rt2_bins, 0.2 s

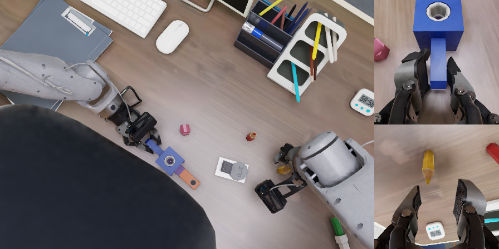R 374 -228 108, 3 4 -100, 34 94 5, 45. L 235 92 25, -14 -87 -47, -99 16 0, 19. Camera 194 -44 967, 15 9 -98, 54 -84 0

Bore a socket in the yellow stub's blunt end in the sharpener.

0 128 127 128 126 128 223 157 128 128 128 128 128 128 255
